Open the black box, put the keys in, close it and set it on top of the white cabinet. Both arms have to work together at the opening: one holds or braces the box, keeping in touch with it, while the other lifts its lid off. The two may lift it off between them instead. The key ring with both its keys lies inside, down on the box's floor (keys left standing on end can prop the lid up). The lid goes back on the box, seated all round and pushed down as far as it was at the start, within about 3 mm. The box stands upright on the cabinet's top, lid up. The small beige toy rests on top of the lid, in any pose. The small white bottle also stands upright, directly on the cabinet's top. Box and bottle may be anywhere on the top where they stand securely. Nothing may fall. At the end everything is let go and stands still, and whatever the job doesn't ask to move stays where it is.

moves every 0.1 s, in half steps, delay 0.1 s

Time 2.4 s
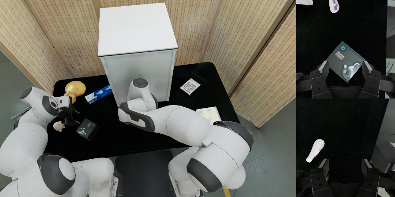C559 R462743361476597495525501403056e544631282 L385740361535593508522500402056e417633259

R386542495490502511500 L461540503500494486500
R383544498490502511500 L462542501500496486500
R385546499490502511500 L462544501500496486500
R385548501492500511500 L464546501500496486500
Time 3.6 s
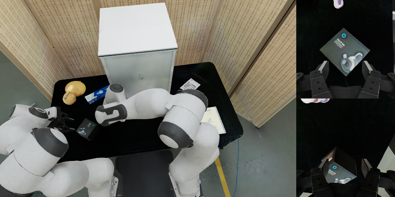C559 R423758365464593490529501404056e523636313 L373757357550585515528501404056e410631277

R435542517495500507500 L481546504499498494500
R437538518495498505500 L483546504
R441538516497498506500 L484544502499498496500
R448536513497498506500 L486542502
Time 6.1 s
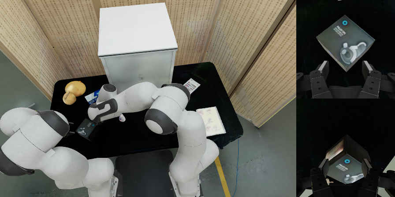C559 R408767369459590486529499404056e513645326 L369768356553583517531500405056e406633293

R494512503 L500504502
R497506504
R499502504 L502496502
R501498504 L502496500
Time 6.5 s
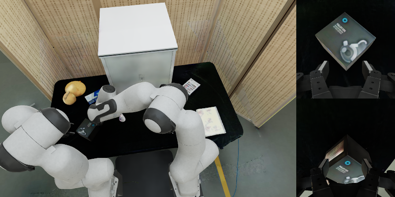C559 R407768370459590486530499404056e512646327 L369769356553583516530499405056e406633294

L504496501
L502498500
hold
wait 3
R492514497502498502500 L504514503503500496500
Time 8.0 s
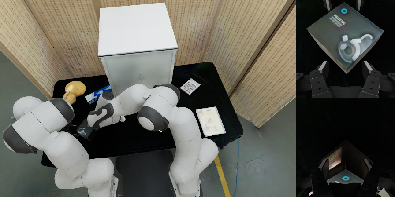C559 R403782367459590487531501405056e506653332 L372782356556581517529500404056e404637309

R482502502 L518504504499498504500
R484496500 L520494503
R486496498 L522492501502494502500
R484496496498506500500 L528490502
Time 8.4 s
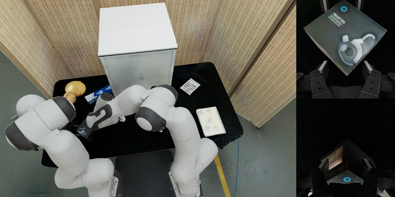C559 R401782367459590488532502405056e504655332 L373783357555582516529500404056e405638311

R481498493498506500500 L534488503502494500500
R475496491496506501500 L542484504502496498500
R469494490496506503500 L548482506503496496500
R469494490496506503500 L546480506503496496500
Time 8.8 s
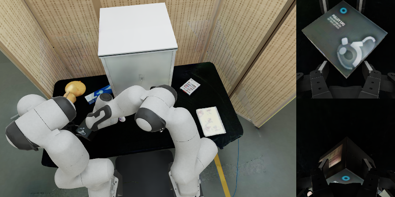C559 R400782366459590488532502405056e504655332 L374783357555582516529500404056e405638310

R471494490496506503500 L544480506503496496500
R480470485496506501500 L544460500501498494500
R489448480494506499500 L543438496499498492500
R491434479494506499500 L545424494499498492500
R493422477494504499500 L545412494501500492500
R495432477496504499500 L545424494501500492500
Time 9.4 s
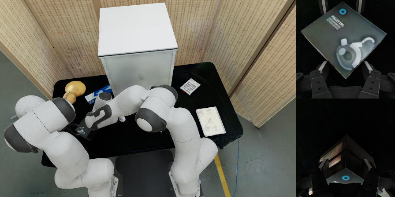C559 R400777367459590488531502405056e505653331 L374778358556582515529498404056e405636306

R497450475496504499500 L547442492503500492500
R498468471494504499500 L548462488501500492500
R498480469494504497500 L550474487499500494500
R498484467494504497500 L549478484499500494500
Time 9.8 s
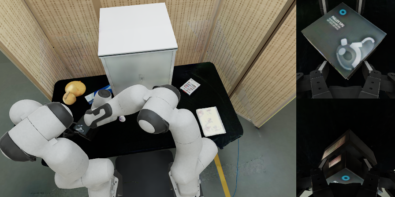C559 R400774368458590489532503405056e506651329 L374774358556581517529500404056e406635302

R498484469494504497500 L548478486499500494500
R496482471494504499500 L546478488499500494500
R496482471494504499500 L546476488
R496482471494504499500 L546476490
R472466466494502499500 L531462480499498494500
R449452463492500501500 L518448470499494492500
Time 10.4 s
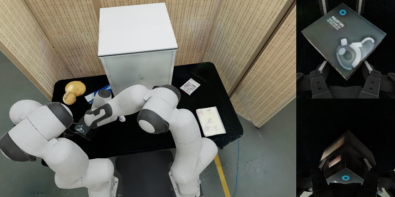C559 R400774367459590488532502405056e506651329 L374775358556581516529499404056e406635301

R424444453494496501500 L495438461501492492500
R404442449494494503500 L476430456501490492500
R400448448494496503500 L471432458501490492500
R399456444494496503500 L468444453501492494500
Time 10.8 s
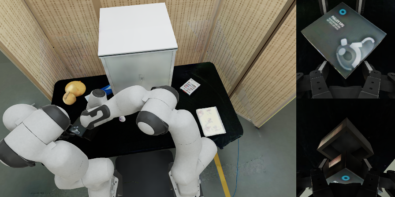C559 R392768363459590486536502407056e504651327 L366769352556581519534499406056e405634297

R399468444494494501500 L464458453499494494500
R401476444494494501500 L466468453499494494500
R397486442492494501500 L462476454501492494500
R391492439492494501500 L458484454501490492500
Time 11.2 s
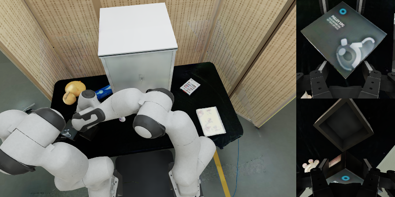C559 R380764357460590485541503409056e499654325 L356765345554581523539500408056e403634294

R397498440492494501500 L463490459501492492500
R393508439492492501500 L459504460499492492500
R393516441492492501500 L457518462499490492500
R402518448492494501500 L466522471499492492500
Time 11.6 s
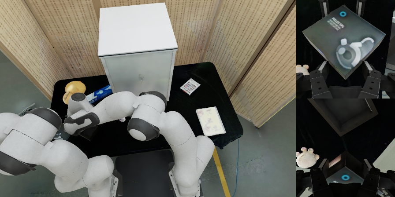C559 R368766350461590482547503412056e492661325 L344765337552581528546501411056e399635297

R401530452492492501500 L464540479499490492500
R403538457494492501500 L466552485501490492500
R416532462494494501500 L478548495501492492500
R418542467492494501500 L478560499501494490500
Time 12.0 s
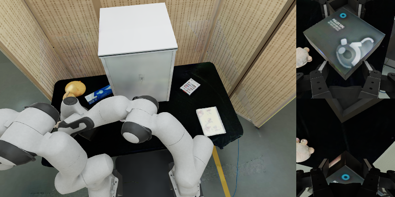C559 R358773347463591480552503415056e485671326 L335771332550581531551501414056e393640305

R419550471492492503500 L479568505501494490500
R431538475494494503500 L488558511501494490500
R434544477494494503500 L492564513501494492500
R440542480494494503500 L496564518501494492500
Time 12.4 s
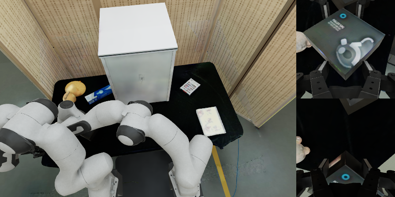C559 R352783346464591479555502416056e479682327 L330781331549581532554500416056e387646313

R444536482493492505500 L497562520503494494500
R450530481493494505500 L504556519503494494500
R456522480493496505500 L508550519503496496500
R462510479493496505500 L512538518
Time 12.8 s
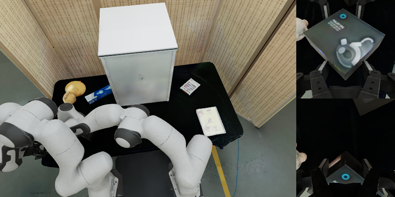C559 R350790347465591478557502418056e476689327 L328788331549581533555500417056e383651318

R465502477493498507500 L516530518
R467496477495498507500 L518524517503498494500
R467492477495500507500 L520522517503498494500
R469496478495500507500 L522520517503498494500
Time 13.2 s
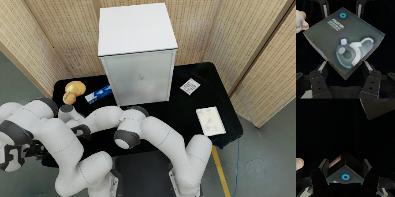C559 R349794347465591478557502418056e475693327 L327793331548581533556500417056e380655320

R468500480495500507500 L524522517503498494500
R470504480495500507500 L524522519505500495500
R470504480495502507500 L526516520505500495500
R472502480495502507500 L526510520505500493500
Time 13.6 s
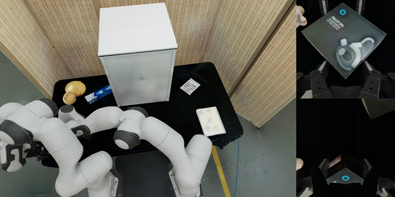C559 R348794347465591478558502418056e475694327 L326795330548582532556500417056e379656321

R472500480495502507500 L528502520505498493500
R472500480495502507500 L528502520505498493500
R472500480495502507500 L528502520503498492500
R472500480495502507500 L528502520503498492500
R472500480495502507500 L528502520503498492500
R472500480495502507500 L528502520503498492500
R472498480495502507500 L528502520503498492500
R474492482491504507500 L524496513499500494500
R476484485487506508500 L519492507495500493500
R490482487487506506500 L512492500497500494500
R505480491489504507500 L505492495497500494500
R514474502492504503500 L491478489497500496500
R524468513492506499500 L478464481496500499500
R536440519494504499500 L471438474
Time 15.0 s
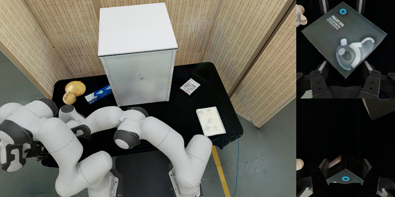C559 R349794348464591478557502418056e475692328 L324794330548582532555501416056e379656321

R546412520494502497500 L468414467
R569382513494498497500 L472390468
R590364504494494497500 L476376469
R610376491493492495500 L485386474
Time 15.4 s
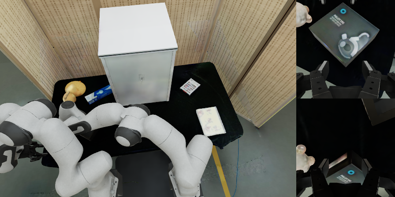C559 R352784352463591479557504418056e479685329 L319785327548582530554499416056e379654318

R624394480491490495500 L493404477
R627416475491490493500 L499424478
R629438469491490495500 L505444478
R630450467493490495500 L505456480
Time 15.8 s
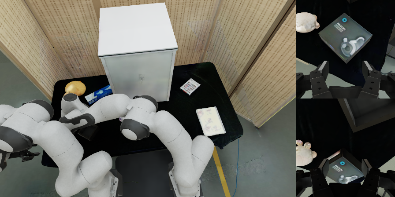C559 R365772353466592478561503421056e488669330 L316775325547582532555501416056e382649313

R630458467492490497500 L505460480
R629462469492492497500 L505464480
R629466473494492499500 L505466480
R628468475496492499500 L507466481
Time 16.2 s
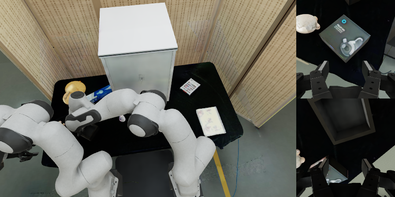C559 R380769351471592475566501425056e497659329 L316773324548582531554500416056e382648312

R628474477496492499500 L507468481
R626478477498494500500 L507470481
R626480477498494500500 L507472481
R624482478498494500500 L507472481
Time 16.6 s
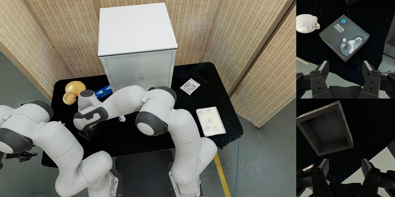C559 R397768350474593474571500429056e506650326 L315772324548582531554500416056e382648312

R626484479498494500500 L508474483
R624486480500494500500 L508474483
R623490482500494500481 L508474483
R623492482500496500481 L506476483
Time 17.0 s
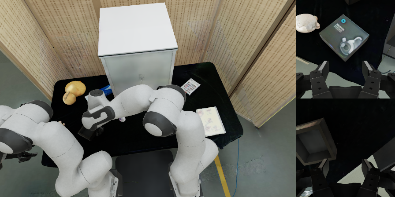C559 R411768350477593473574499433055e513644323 L315772324548582531554500416056e382648312

R623492484500496502482 L506476483
R623494486502496500500 L506478489
R623496488502496500500 L505482493
R621496488502496500500 L507484495
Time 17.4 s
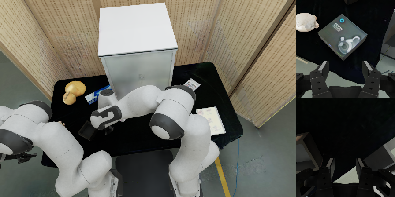C559 R428769351479594473577499437037e520639318 L315771322548582531555499417056e382648311

R621498488502496500500 L506486499
R621500488502496500500 L506490499500498500500
R620500490502496500500 L506494499
R620502492502496500500 L506496499
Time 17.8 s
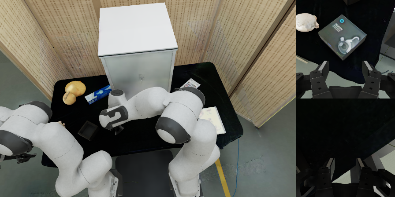C559 R440770351481594473580499440037e524636314 L315771322548582531555499417056e382647310

R622502494502496500500 L506496499
R622502494502496500500 L506498499
R620504494502496500500 L506498499
R620504494502496500500 L506500499
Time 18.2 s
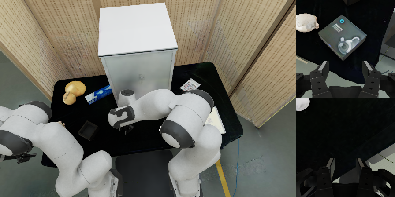C559 R456773353483595474583500444037e529634309 L315771322548582531555499417056e382647310

R618504494502496500500 L504502499
R618506496502496500500 L506504499
R615506497500496500500 L506504501
R615508497500496500500 L506506501
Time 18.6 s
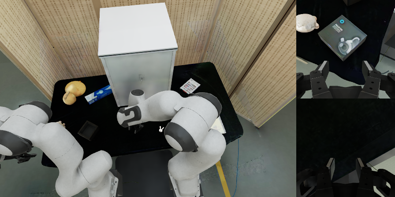C559 R472775355485596475586500449037e533633306 L316771322548582531555499417056e382647310

R613510499502494500500 L506510501
R613512499502494498500 L506514501500496502500
R615514501502494498500 L506516499
R615518503504492497500 L508522501
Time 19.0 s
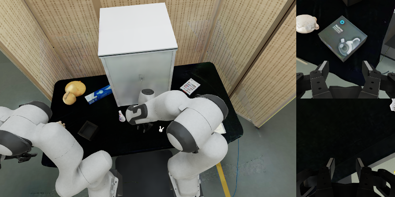C559 R486778358486596474588500452037e535632305 L316772323548582531555499416056e382648311

R616520508504492497500 L510526501
R614522507506490497500 L512530504
R585514501504494497500 L510526503
R575518500504494497500 L509530505502494502500
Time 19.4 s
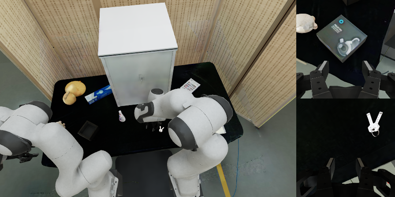C559 R499781361488596476590500457037e537632306 L318774323549582530555498416056e382648311

R567518499502494498500 L509532505502494502500
R565522499502494498500 L507534507502494502500
R561524498502494498500 L507534505502494502500
R555524497 L505534505
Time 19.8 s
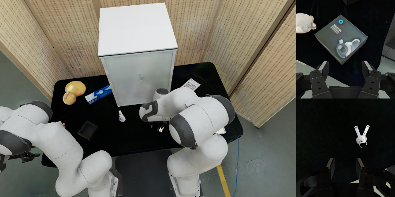C559 R506783363489597477592501460037e538632307 L319776324549582531555498417056e382648311

R539522493 L502530502
R535520493 L502530500
R531520492498498498500 L502530500
R533520492 L502532500
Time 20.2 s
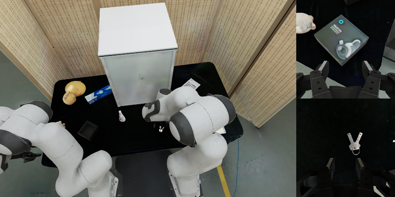C559 R509784364489597478592501461037e539632309 L320777324549582531556498417056e382648311

R533522494 L502532500
R533522494498498498500 L502532500
R533522494 L502532500
R527518492 L500528500
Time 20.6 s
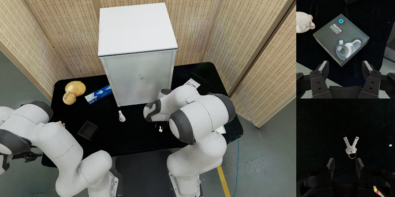C559 R512786364490597478593501462037e539633310 L320779325549582531556498417056e382648312

R521514491 L500526500
R517512490 L498522500
R515510490 L498522498
R515510490 L498522498
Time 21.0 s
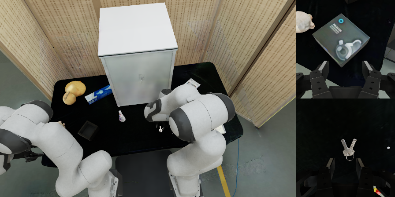C559 R513787364490597477593500463037e539633311 L321779325548582531556498417056e381649312

R515510490 L498522498
R515510490 L498522498
R513510490 L498522498
R509508491 L498518498
R505504495 L500512498
L498506500
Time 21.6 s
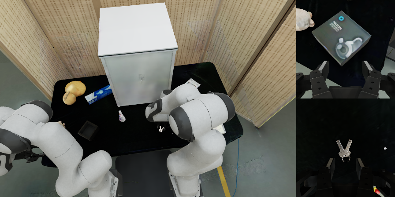C559 R515788363491597477593500462037e539633312 L321782324547582532557499418056e381649312

hold
R498496500 L498498502
R498496500 L498498502
L498498502
L498498502
L498498502
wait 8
R500500502502510500500
R499504504502520500500
R500510502502534500500
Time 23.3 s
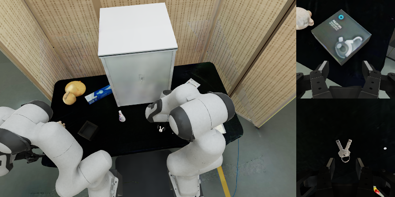C559 R515788364491597478592500461037e539633312 L320782324547582532557499418056e381649313

R498514498502546500500
R495518495500552502500
R493522493498556502500
R491524495498550502500
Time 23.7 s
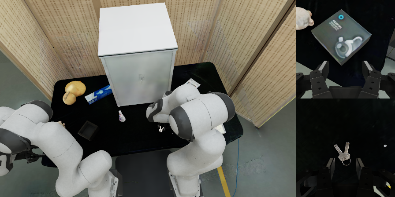C559 R515789364486597481582501442037e539633312 L320782324547582532557499418056e381649313

R491526495498544500500
R488530496498530502500
R486532498496520501500
R486534500496512501500
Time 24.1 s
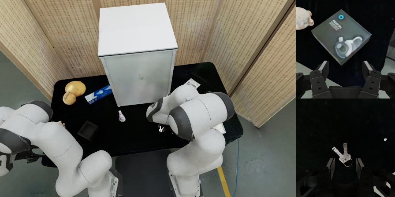C559 R515791364483597484572501430037e538633314 L320782324547582532557499418056e381649313

R485536504496508501500
R483534508497506504500
R483534508497506504500
R485534508497504504500
